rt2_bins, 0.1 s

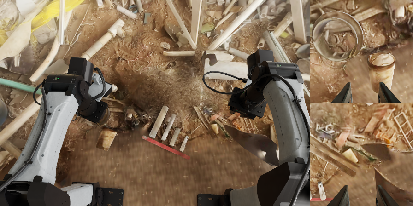R 296 -243 148, -2 1 -100, -36 -93 0, 30. L 265 233 140, 7 0 -100, -34 -94 -2, 31. Camera 49 17 801, 38 3 -93, 6 -100 -1

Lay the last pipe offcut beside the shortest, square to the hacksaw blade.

0 128 128 128 128 128 128 176 129 138 130 129 128 128 172
